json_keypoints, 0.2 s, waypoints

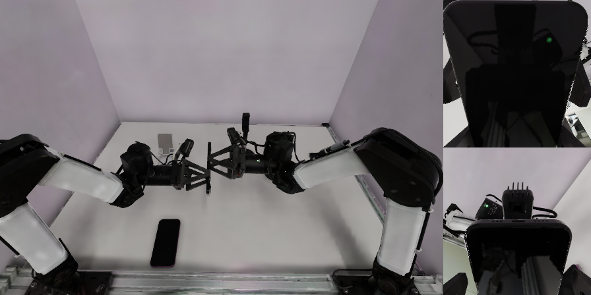R 261 35 223, 0 100 2, 49 2 -87, 94. L 226 53 204, 2 -100 -2, -48 -3 88, 72. Camera -175 8 661, 75 0 -66, 1 -100 1
{"right": {"points": [261.0, -84.8, 220.8, 233.2, 34.2, 272.9, 288.5, 36.1, 173.2]}, "left": {"points": [223.6, 172.9, 207.1, 203.6, 51.7, 244.5, 247.5, 54.2, 164.0]}}

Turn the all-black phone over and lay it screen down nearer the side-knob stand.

{"right": {"points": [260.9, -84.9, 220.7, 241.8, 34.4, 256.9, 279.6, 35.8, 189.0]}, "left": {"points": [223.6, 172.9, 207.0, 206.8, 51.8, 238.6, 244.3, 54.0, 169.9]}}
